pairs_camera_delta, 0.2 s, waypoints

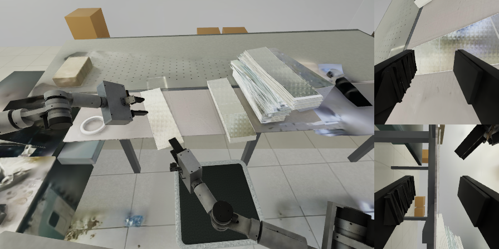R -50 87 681, -49 -62 62, -3 -70 -72, 57. L -183 -72 718, 56 0 83, 30 93 -21, 47. Base. Head 8 46. Camera 549, -2 -69 -72

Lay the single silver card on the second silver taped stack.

R: position x=-4 y=-3 z=+2 rotation rx=-0.1 ry=-0.2 rz=+0.1 grip=-1 | L: position x=-11 y=-1 z=+1 rotation rx=-2.2 ry=-0.2 rz=-0.9 grip=-1 | base forward=+0 left=+0 turn_left=+0.0
